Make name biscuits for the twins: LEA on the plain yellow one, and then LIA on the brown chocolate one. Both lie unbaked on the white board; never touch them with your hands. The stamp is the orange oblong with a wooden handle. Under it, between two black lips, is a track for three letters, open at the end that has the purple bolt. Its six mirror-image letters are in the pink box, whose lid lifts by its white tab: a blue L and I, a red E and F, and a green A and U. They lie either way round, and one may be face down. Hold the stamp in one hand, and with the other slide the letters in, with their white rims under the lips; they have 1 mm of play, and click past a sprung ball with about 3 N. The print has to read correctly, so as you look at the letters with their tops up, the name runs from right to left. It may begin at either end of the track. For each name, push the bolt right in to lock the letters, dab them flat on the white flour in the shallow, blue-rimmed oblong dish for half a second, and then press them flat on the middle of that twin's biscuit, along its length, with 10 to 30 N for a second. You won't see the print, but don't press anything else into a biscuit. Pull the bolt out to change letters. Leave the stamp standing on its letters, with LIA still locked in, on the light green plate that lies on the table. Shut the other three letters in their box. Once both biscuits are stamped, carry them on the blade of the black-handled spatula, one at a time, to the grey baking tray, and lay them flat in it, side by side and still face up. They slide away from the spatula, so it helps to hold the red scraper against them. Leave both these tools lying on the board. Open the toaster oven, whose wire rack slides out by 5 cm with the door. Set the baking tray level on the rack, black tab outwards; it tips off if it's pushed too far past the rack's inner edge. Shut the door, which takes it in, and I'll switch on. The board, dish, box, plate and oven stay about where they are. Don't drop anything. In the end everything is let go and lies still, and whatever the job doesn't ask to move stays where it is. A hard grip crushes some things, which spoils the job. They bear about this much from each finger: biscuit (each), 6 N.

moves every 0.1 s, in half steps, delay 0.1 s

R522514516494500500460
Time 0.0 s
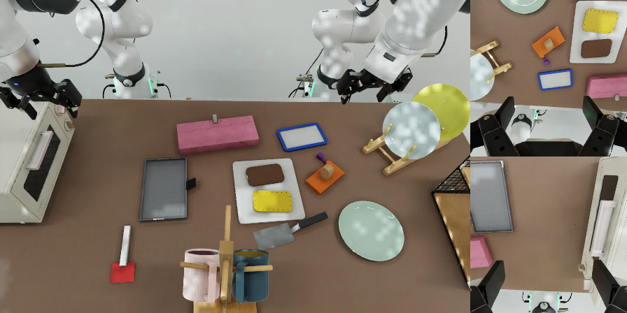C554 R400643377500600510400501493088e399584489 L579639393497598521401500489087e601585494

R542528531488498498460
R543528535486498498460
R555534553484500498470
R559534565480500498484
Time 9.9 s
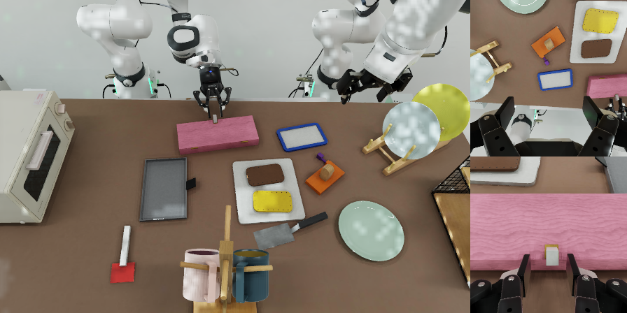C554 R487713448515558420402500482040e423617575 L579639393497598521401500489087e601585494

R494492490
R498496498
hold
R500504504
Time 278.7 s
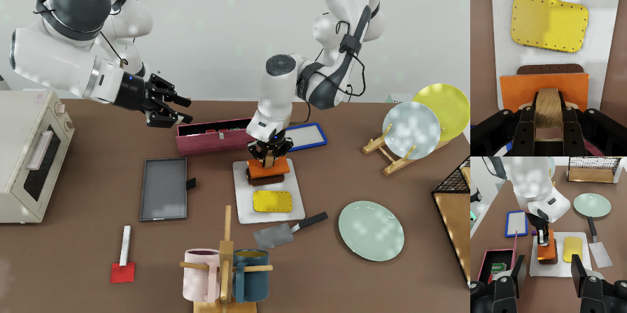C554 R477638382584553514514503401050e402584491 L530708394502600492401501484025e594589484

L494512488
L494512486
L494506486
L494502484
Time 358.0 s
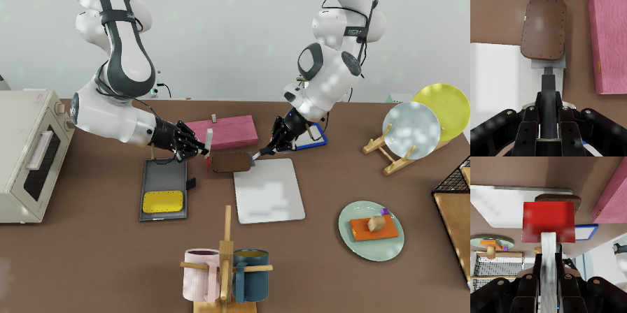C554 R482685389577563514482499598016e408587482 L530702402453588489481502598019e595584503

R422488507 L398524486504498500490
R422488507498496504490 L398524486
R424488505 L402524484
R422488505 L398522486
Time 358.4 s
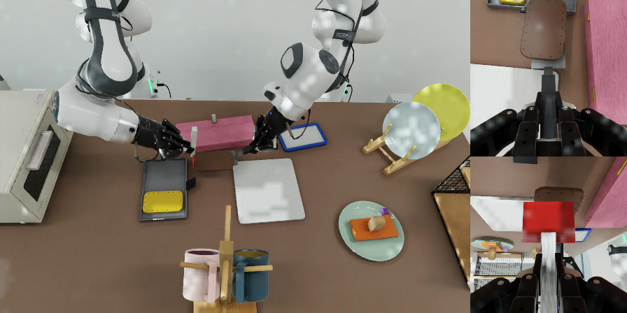C554 R472684390577563515482499598016e405586484 L516702403453588489480502598019e593585499

R420488505 L394524486502498500490
R424490505 L398524486
R422490505498496504490 L394524486
R420488505 L392524486
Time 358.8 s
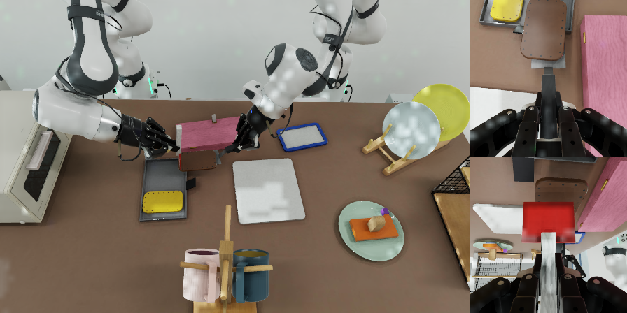C554 R461683391577562515481500598016e402586485 L503702404453588489479501598019e590586494

R422490505 L398524484502498500490
R420488503 L398526484502498498490
R424490505 L406528482502498496490
R430490505 L416530481502500494490
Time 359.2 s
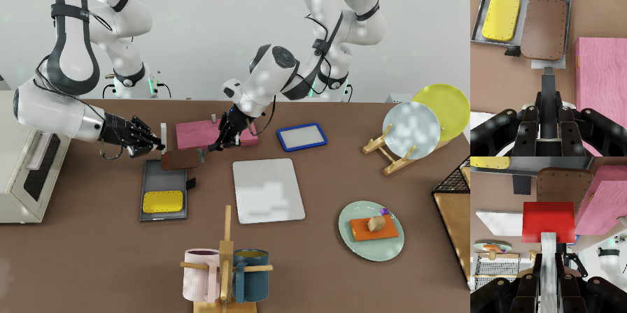C554 R450682391577562516480500598016e400585486 L488702405455588489478501598019e586589488

R444490503 L434530479
R450492503500496504490 L452532479502500494490
R454492503 L468532479504500492490
R456494501 L478532482504500490490
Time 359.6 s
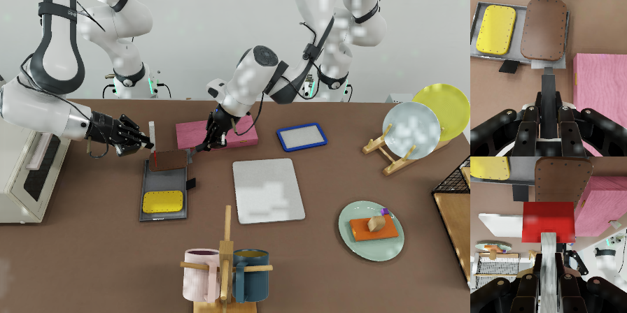C554 R444682392577562516479500598016e399585486 L481702404457589488477502597019e583591484

R458492497 L480530484504502490490
R462492495498498506490 L482530486504502490490
R464492495498498506490 L482530486504502490490
R470492496498498506490 L480534486504502486490
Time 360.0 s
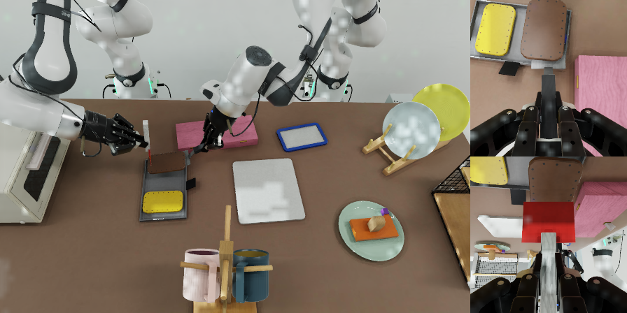C554 R441682392577562516479500598015e398585487 L480703404459591489477502597019e582592483

R476492496 L478538486506502482490
R480492494 L480536486506500486490
R482492496500498506490 L482534484504500490490
R482492496500498506490 L488534484502502494490
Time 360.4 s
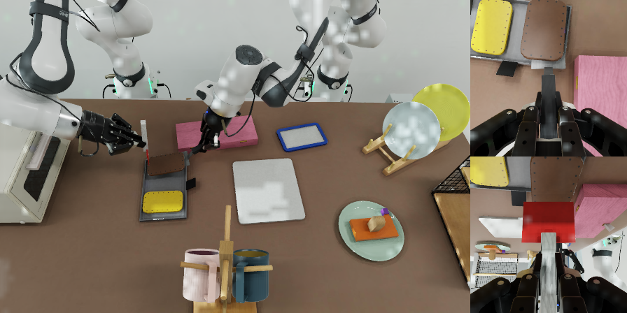C554 R439682393577562516479500598015e398585487 L478703404464593491477501597019e580593482

R486492494 L492532486502502494490
R492492494 L494530486502502494490
R496496494 L494528486
L492526488
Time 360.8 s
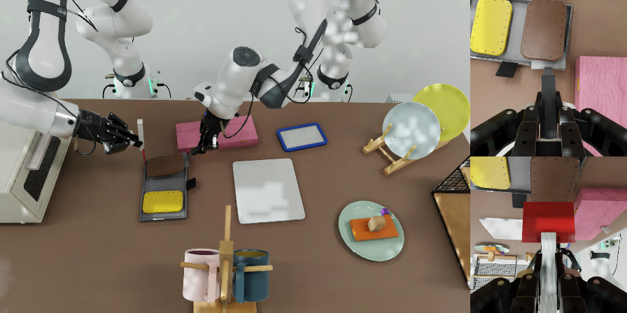C554 R437680392575564516478501598015e397585487 L478705403466594491478501597019e579595480

R504502498 L492520492
R504504500 L494512496
R504504500
L502494500
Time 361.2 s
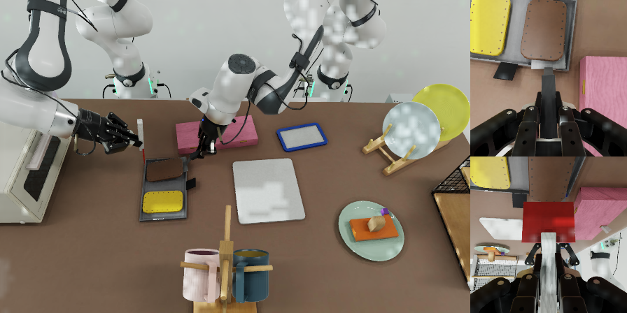C554 R437680392575564517478500598015e397585487 L477708401467594492478500598019e578596478

L504492502
R498504498 L506492504
R498504498 L506494504
L506494504
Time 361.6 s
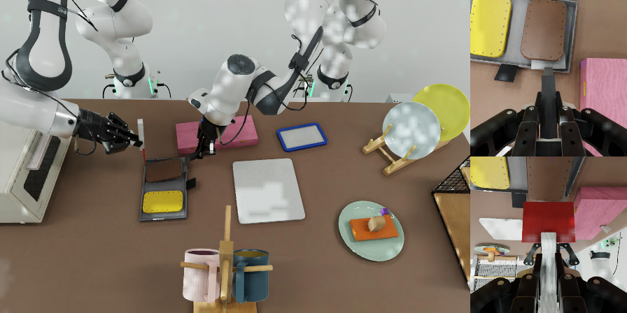C554 R437680392575564517478500598015e397585487 L476708401466594492478500598019e577597478

L506494504
L506494504
L506494504
L506496504
L506496504
L506500504
L506502504
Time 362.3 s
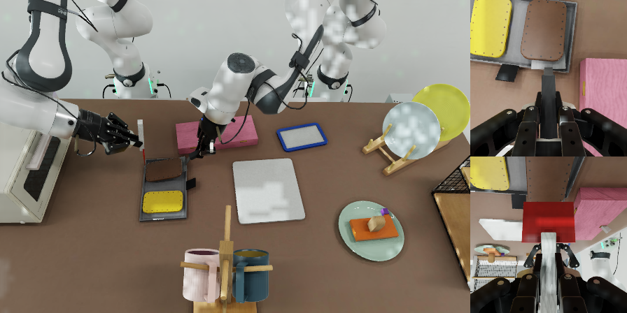C554 R437681392575564517478500598015e397585487 L476707401467594492478501598019e578596478

L506504504
L504502502
hold
hold
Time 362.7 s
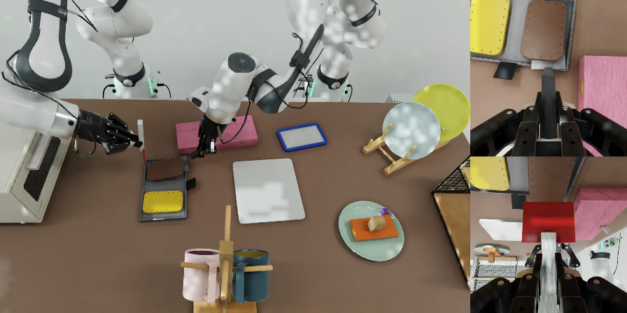C554 R437681392575564517478499598015e397585487 L477708402467594492478500598019e578596479

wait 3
L496496494500500496490
L492490492502502492490
L486486490502502488490
L480480490504504484490
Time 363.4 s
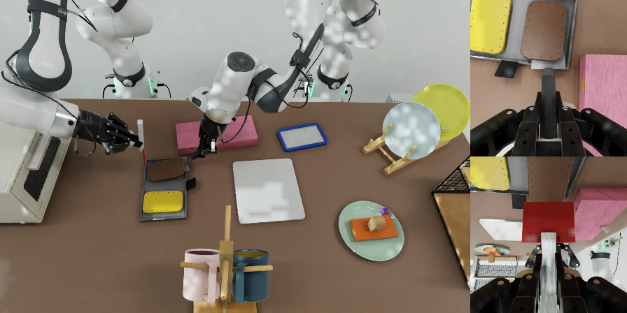C554 R437681392575564517478500598015e397585487 L478707402470595492478501598019e578596479

L472476488506502482490
L466476487506502480490
L460478485506502478490
L456484485506502476490
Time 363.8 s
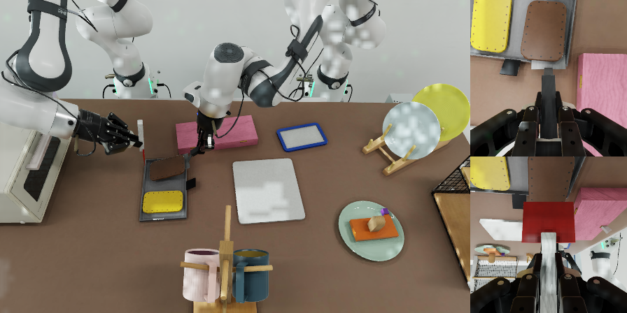C554 R437681392575564517479500598015e397585487 L478702402478597493479502598019e577596479

L456490483508502476490
L456494481508502476490
L480500484508502482490
L502506488506502490490
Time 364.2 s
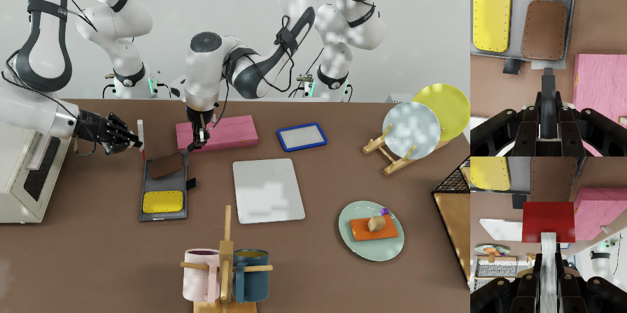C554 R437681392575564517478500598015e397585487 L476696402489599496479502598019e573598478

L524510494504502494490
L540510501
L552506509
L562500517
